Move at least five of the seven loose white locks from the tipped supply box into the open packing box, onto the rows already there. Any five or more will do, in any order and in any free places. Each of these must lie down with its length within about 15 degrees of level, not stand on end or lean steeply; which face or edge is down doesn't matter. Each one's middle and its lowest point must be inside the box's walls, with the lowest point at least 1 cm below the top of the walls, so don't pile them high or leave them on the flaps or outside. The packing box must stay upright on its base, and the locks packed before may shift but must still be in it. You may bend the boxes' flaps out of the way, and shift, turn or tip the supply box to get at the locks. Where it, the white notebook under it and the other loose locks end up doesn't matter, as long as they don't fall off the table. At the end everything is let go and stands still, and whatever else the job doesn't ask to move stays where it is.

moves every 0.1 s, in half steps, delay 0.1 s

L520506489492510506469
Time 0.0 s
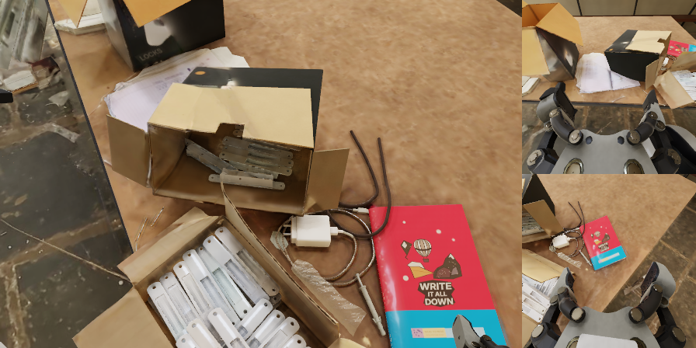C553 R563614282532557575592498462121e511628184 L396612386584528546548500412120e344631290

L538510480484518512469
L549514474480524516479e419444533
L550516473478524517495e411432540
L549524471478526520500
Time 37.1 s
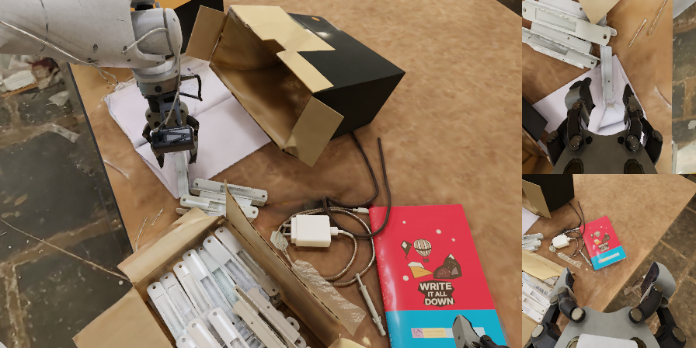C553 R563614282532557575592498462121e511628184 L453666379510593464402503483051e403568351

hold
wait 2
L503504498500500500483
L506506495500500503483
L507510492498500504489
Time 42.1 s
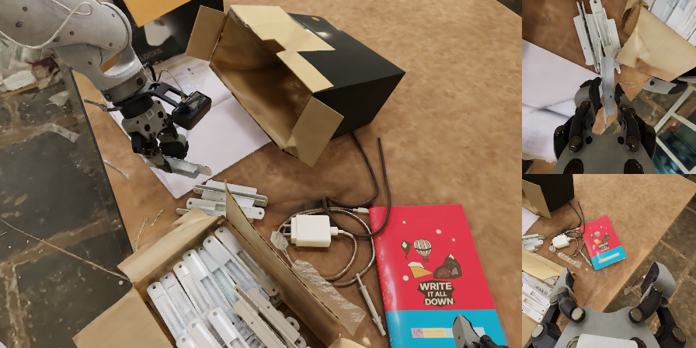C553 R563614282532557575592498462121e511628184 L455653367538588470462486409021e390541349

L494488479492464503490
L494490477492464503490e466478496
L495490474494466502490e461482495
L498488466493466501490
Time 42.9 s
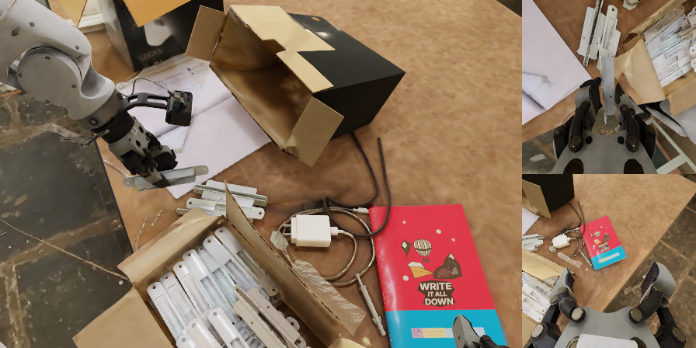C553 R563614282532557575592498462121e511628184 L454650356547587486517476404021e381531345

L495492458493466501490e466490496
L498492456494464502490e466494496
L500490452493464501490
L508490445492466499490
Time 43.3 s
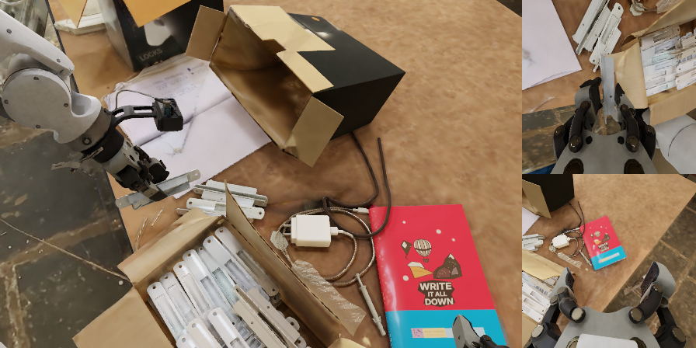C553 R563614282532557575592498462121e511628184 L452649349548588496542473413021e377529344

L508492443493466501490
L521494433493472501490
L531496430494478499490
L530500435497484500490
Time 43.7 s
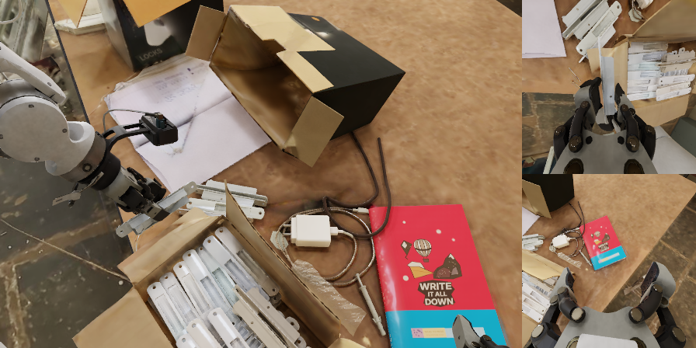C553 R563614282532557575592498462121e511628184 L456648337547588503561470426021e378530344

L536502439497494500490e530522512
L546504438e538526513
L552504436
L532502460
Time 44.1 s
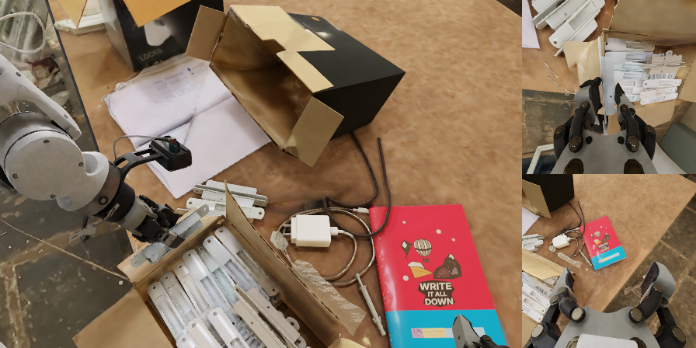C553 R563614282532557575592498462121e511628184 L464649326547588504563469429021e385533346

L528502465
L532504467
L533504461
L526504469
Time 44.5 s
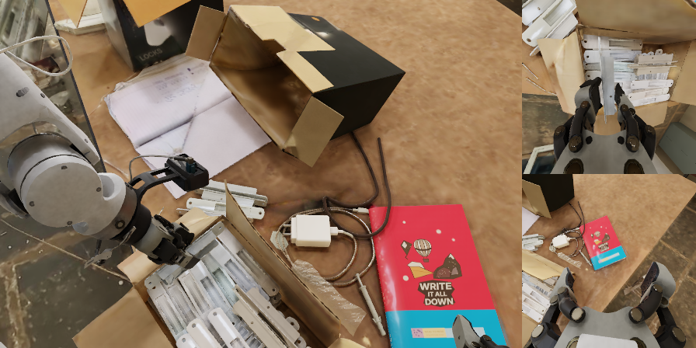C553 R563614282532557575592498462121e511628184 L469650319547588503563469429021e392535346

L521502475
L513502484e511514504
L511506491e508518507
L509510493
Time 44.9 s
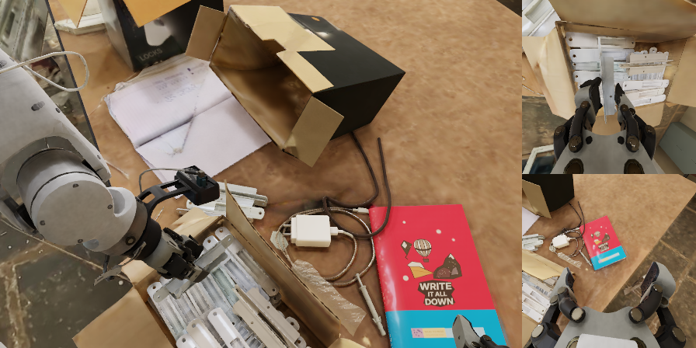C553 R563614282532557575592498462121e511628184 L472650315547588503563469428021e397537346

L509510493
L507510492
L508510494
L508510494
